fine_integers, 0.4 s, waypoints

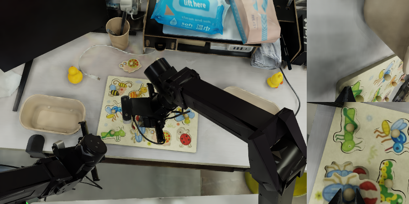R 282 23 55, -13 46 -88, 98 18 -5, 11. L 235 147 19, 63 -14 -76, 77 17 61, 0. Camera -3 -2 850, 40 -1 -91, 3 -100 2
28224,2285,5516,-17404,-20699,-3904,1117,23519,14705,1875,16476,18652,4444,0

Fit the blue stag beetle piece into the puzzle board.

27170,2873,3837,-16937,-20381,-3682,0,22853,15075,1183,16833,18827,4334,0
